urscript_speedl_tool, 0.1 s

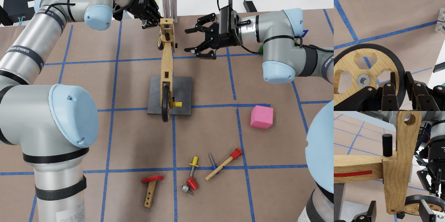R 36 581 513, -90 40 21, 6 -35 93, 60. L -59 656 679, 61 78 13, 10 -24 97, 18. Camera 801, -5 91 41, 100 6 0

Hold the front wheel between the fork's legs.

speedl(in_tool([0.000, 0.000, 0.000, 0.00, 0.00, 0.00]), a=5) # right
rq_move(80) # right
speedl(in_tool([-0.036, 0.008, 0.015, -0.07, -0.48, -0.05]), a=5) # left
rq_move(254) # left
